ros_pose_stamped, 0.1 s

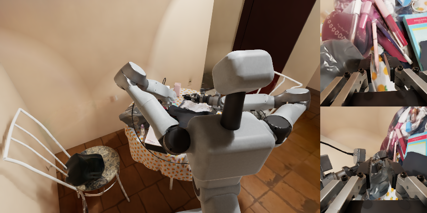R 543 24 169, 61 77 -19, 30 -44 -85, 26. L 627 184 51, 67 7 -73, -9 -98 -18, 21. Camera -443 329 821, 80 -11 -59, -13 -99 -1
right_pose: {position: {x: 0.5431, y: 0.0238, z: 0.1685}, orientation: {x: -0.769, y: 0.053, z: -0.359, w: 0.526}}
right_gripper: {position: 0.0264}
left_pose: {position: {x: 0.6268, y: 0.1840, z: 0.0513}, orientation: {x: -0.928, y: 0.077, z: -0.358, w: 0.068}}
left_gripper: {position: 0.0213}

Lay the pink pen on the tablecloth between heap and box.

right_pose: {position: {x: 0.5432, y: 0.0239, z: 0.1684}, orientation: {x: -0.770, y: 0.053, z: -0.358, w: 0.526}}
right_gripper: {position: 0.0259}
left_pose: {position: {x: 0.6411, y: 0.1879, z: 0.0292}, orientation: {x: -0.928, y: 0.078, z: -0.357, w: 0.073}}
left_gripper: {position: 0.0220}
